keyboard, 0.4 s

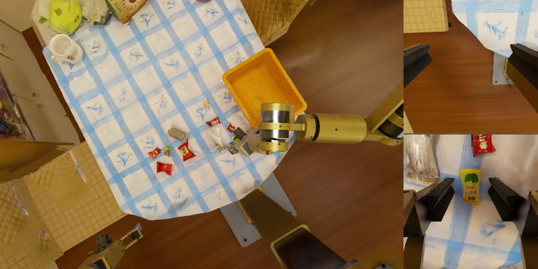R 140 887 21, -6 100 6, 74 0 67, 45. L -250 771 -289, 2 100 2, 88 -3 47, 91. Camera 908, 0 100 5, 100 0 0

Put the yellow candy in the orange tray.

R> a1 f4
